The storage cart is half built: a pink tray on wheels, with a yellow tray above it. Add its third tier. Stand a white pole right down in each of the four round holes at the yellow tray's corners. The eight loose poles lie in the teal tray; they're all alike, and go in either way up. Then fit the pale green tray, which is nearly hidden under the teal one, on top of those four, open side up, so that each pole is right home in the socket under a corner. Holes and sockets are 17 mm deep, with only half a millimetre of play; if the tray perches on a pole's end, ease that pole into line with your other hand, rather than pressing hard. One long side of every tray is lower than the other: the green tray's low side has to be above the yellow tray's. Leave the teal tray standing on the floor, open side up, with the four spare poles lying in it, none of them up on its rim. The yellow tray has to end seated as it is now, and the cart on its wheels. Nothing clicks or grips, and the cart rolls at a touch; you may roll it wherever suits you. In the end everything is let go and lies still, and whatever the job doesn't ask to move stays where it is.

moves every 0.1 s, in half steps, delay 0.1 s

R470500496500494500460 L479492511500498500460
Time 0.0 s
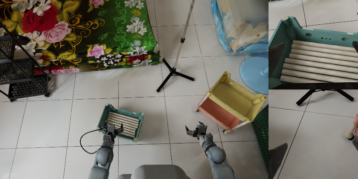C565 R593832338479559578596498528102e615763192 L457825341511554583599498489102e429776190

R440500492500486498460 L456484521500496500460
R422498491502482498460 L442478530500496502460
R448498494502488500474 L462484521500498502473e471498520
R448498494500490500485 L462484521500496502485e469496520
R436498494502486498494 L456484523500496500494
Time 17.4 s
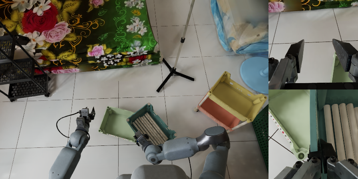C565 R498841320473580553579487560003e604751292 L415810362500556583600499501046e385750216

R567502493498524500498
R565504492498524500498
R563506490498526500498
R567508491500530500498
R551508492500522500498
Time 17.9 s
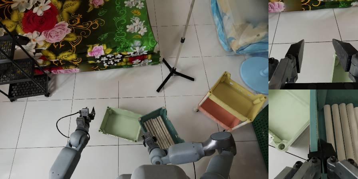C565 R515841319485580558591488540003e610753285 L415810362500556583600499501046e385750216

R535516488498522500498
R533520488500532500498
R517536481500536500498
R498544478498534500498
R477550480498534500498
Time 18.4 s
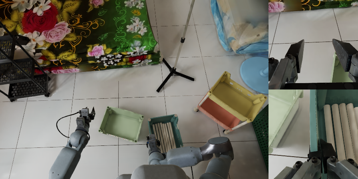C565 R523846315502580560598488513003e607762277 L415810362500556583600499501046e385750216

R469556480500536498498e428630353
R463560477500536498498e416652270
R483576455492542499498e402612297
R499560460490528499498
R503544484496512498498
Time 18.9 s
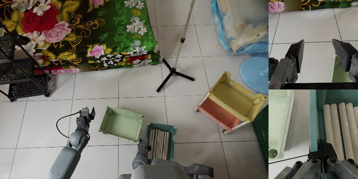C565 R513858311518580557598489484003e587786248 L415810362500556583600499501046e385750216

R502538498500508498498
R496538494e472512464
R500532496e479510460
R507530492
R504524496
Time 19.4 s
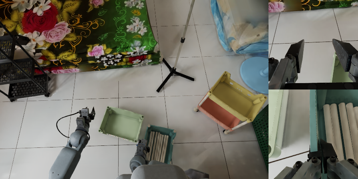C565 R513867310522580556597488479003e581789241 L415810362500556583600499501046e385750216

R500516500
R502516498e488504477
R502516498e488506473
R503520492
R502516496
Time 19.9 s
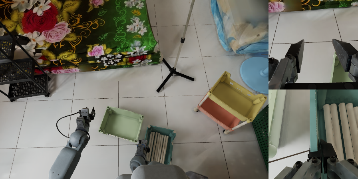C565 R513871310522580556597488479003e579790238 L415810362500556583600499501046e385750216

R502510498
R502504498
hold
hold
hold
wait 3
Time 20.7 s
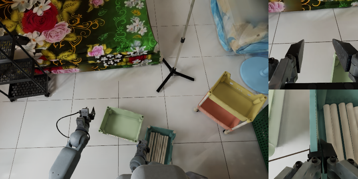C565 R513872310522580556597488479003e579790237 L415810362500556583600499501046e385750216

R502502500500502500520 L500500500500500500486
R502502500500502500520 L500500500500500500486
R500500500498500500515 L500500500500500500491
hold
hold
